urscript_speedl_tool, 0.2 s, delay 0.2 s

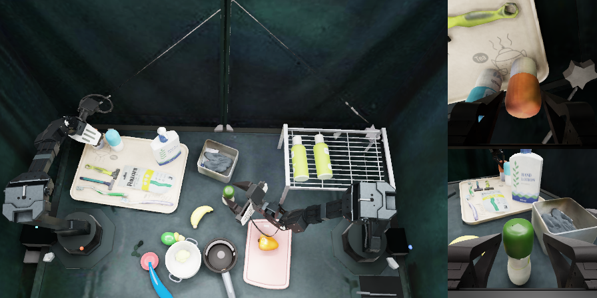R 40 1215 434, -81 22 55, 56 0 83, 54. L -445 1226 644, 17 93 34, -89 0 45, 54. Camera 1304, 1 90 44, 100 -1 0

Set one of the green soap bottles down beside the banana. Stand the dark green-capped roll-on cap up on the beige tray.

speedl(in_tool([0.037, 0.004, -0.072, 0.12, -0.16, 0.21]), a=5) # right
rq_move(1) # right
speedl(in_tool([-0.003, -0.048, -0.109, 0.06, 0.04, 0.09]), a=5) # left
rq_move(2) # left
